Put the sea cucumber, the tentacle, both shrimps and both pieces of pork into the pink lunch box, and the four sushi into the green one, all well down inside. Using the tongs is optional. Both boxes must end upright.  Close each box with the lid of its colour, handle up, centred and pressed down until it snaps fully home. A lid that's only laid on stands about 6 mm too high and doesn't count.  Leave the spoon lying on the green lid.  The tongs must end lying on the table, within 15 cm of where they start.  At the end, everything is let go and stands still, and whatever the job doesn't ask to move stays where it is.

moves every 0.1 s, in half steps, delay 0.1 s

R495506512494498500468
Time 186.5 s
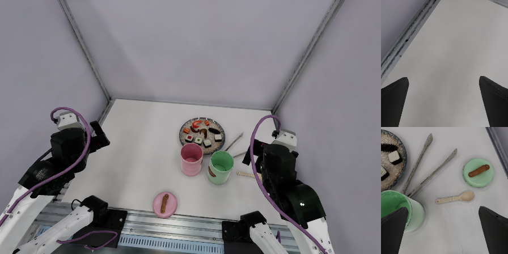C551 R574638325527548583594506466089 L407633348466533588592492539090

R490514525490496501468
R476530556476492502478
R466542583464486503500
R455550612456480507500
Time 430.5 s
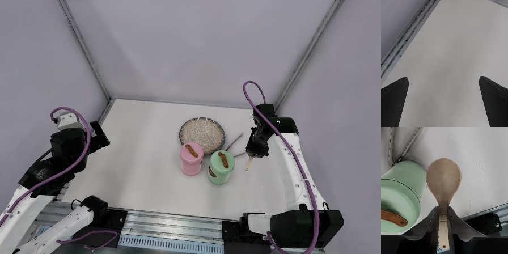C551 R569654334514593533591501459011 L407633348466533588592492539090

R400508510498406506490
R417516512498422506490
R427520516500434506490
R445524518500452506490
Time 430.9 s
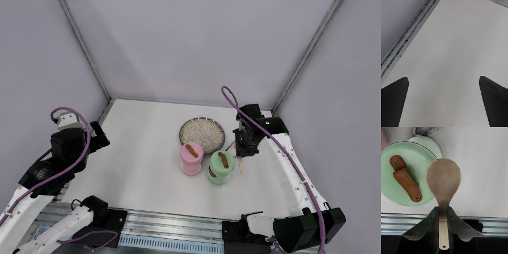C551 R557653335499594533600501501011 L407633348466533588592492539090

R453526520500464506490
R466524521500476506490
R475522520500484506490
R479520520501490508490
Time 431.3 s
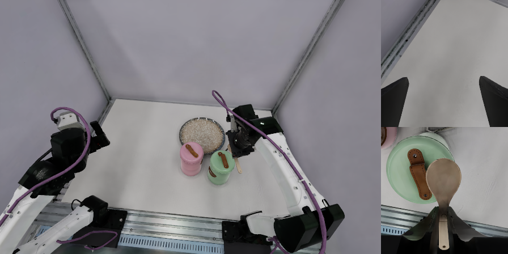C551 R553654335494594533599501516011 L407633348466533588592492539090

R481520518501492508490
R481520518501494508490
R483520517501494508490
R483518517501494508490
R483518517501494508490
R483518517501494508490
R483518517501494508490
R483518517500496506490
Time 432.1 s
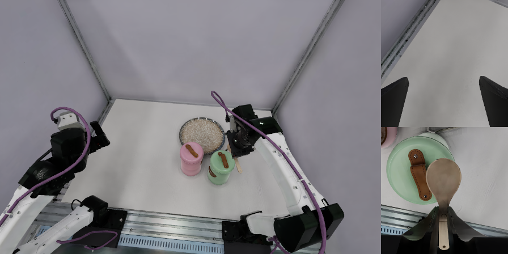C551 R553654336493594532598501518011 L407633348466533588592492539090

R483518517500496506490
R483518517501496508490
R483518517501496508490
R481518518501494508490
R483518517501496508490
R483518517501496508490
R483518517501496508490
R483518517501496508490
R483518517501494508490
R485516517500496506490
R489510513
R493504511
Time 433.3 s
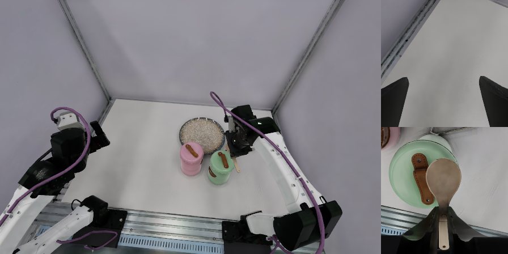C551 R552656337492594532598502519011 L407633348466533588592492539090

R494504506
R494504506
R494504506
R493514509
R493524511
R491536513
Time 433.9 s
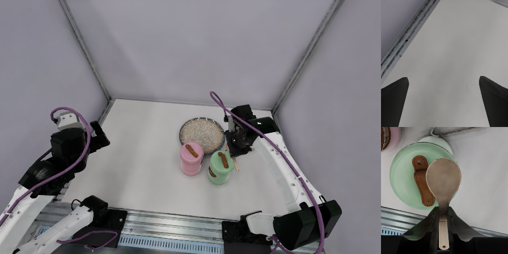C551 R552657337491594532598502519011 L407633348466533588592492539090

R489542515
R489538515
R491536515
R491528513504498504490
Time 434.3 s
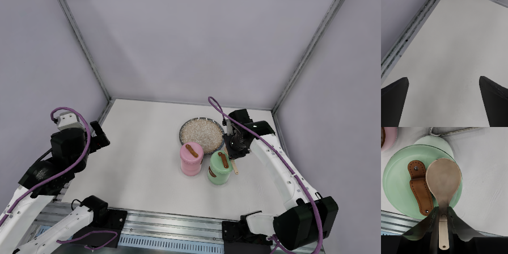C551 R551663337492595531598502519011 L407633348466533588592492539090

R491522513504498504490
R493512513506498504490
R493506511504498504490
R493502509
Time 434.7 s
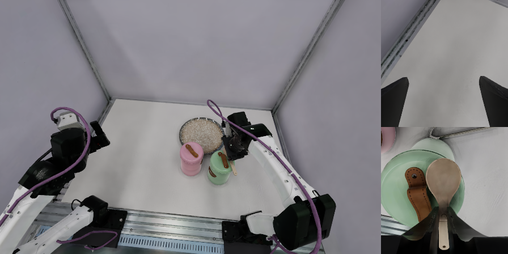C551 R551666338492595531598502519011 L407633348466533588592492539090

R494500506
R494500504
R494500504
R494500506
R494500506
R494500506
R494500504
R494500504
R496500504
R496500504
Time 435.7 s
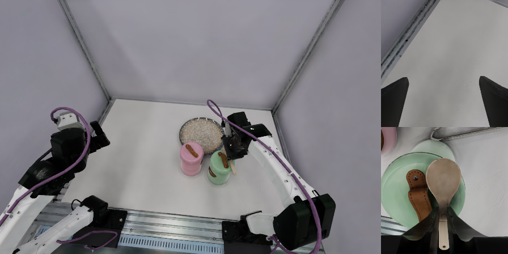C551 R551666339491594531598503520011 L407633348466533588592492539090

R496500502
R496500502
R496500502
R496500502
R496500502
R498500502
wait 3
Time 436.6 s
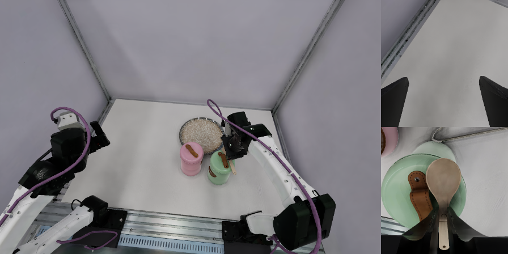C551 R550666339490594532598503520011 L407633348466533588592492539090

hold
R500502500500500500514
R500502500500500500509
R500502500500500500508
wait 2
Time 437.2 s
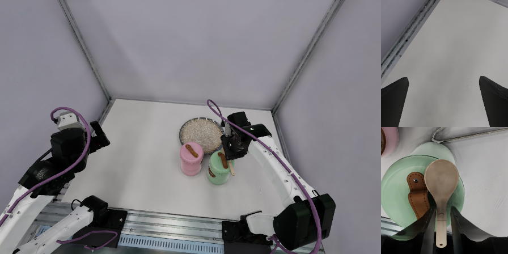C551 R550666339490594532598503520020 L407633348466533588592492539090

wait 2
R500488500
R500478500
R500448502
R500418504
R521390486514508503500
R545382458522516504500
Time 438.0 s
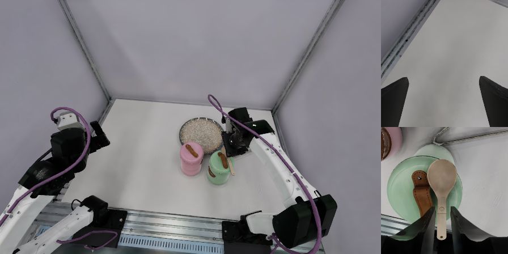C551 R550659341489593535598504521020 L407633348466533588592492539090

R572402424532524504500
R588410413542532505500
R586432419544534505500
R579462428538534501500
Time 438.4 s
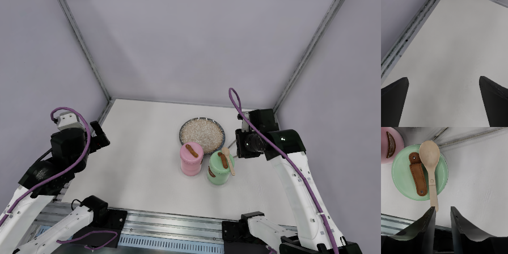C551 R558643332490583555599505512020 L407633348466533588592492539090

R560480451530530500500
R548488470524526498500
R533488487520518498500
R528484496518514499500
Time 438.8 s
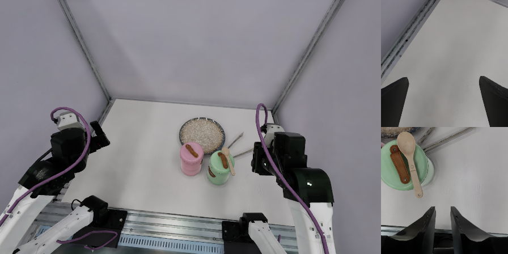C551 R567640320498572569600505497020 L407633348466533588592492539090

R518486505512508499500
R511488509508506499500
R505492512
R503492510
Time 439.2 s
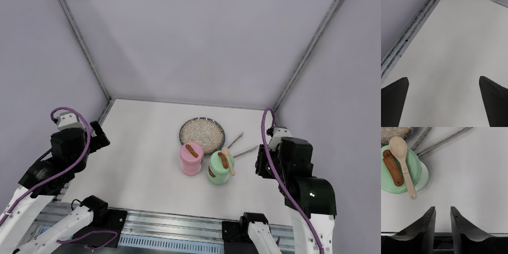C551 R570639319502569572600505492020 L407633348466533588592492539090

R505492510
R505492510
R503492510
R505492510
R505492510
R503492510
R505492510
R505492510
R503492510
R505492510
R505492510
R503492510
R505492510
R505492510
R503492510
R505492510
R505492510
R503492510
R505492510
R505492510
R503492510
R505492510504502500540
R505492510504502500540
R503492510504502500540
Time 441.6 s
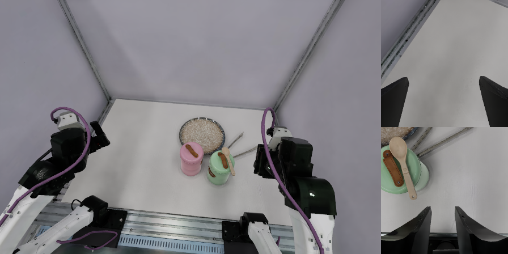C551 R570639319502569572600505492044 L407633348466533588592492539090

R503492510504502500531
R505492510504502500526
R505492510504502500513
R505492510
